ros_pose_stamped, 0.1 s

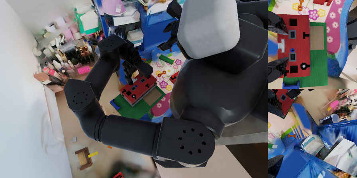R 269 -227 262, 57 8 -81, 17 -98 3, 92. L 283 -19 138, -24 7 -97, 29 96 -1, 58. Camera 111 304 1000, 17 -30 -94, -86 -51 0
right_pose: {position: {x: 0.2692, y: -0.2266, z: 0.2620}, orientation: {x: -0.949, y: -0.087, z: -0.304, w: 0.015}}
right_gripper: {position: 0.0924}
left_pose: {position: {x: 0.2831, y: -0.0195, z: 0.1377}, orientation: {x: -0.146, y: -0.981, z: -0.015, w: 0.124}}
left_gripper: {position: 0.0581}

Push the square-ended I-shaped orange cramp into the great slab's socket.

left_pose: {position: {x: 0.2832, y: -0.0204, z: 0.1409}, orientation: {x: -0.146, y: -0.981, z: -0.014, w: 0.124}}
left_gripper: {position: 0.0583}
